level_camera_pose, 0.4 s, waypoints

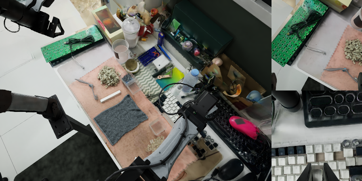R 253 707 164, 36 90 25, 55 1 -84, 15. L -322 477 445, 17 89 42, 92 1 -40, 98. Camera 785, 0 93 37, 100 0 0
R563677291536590525555501416015 L419619361517589542592501460098

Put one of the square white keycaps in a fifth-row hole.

R565687292533591526556503417012
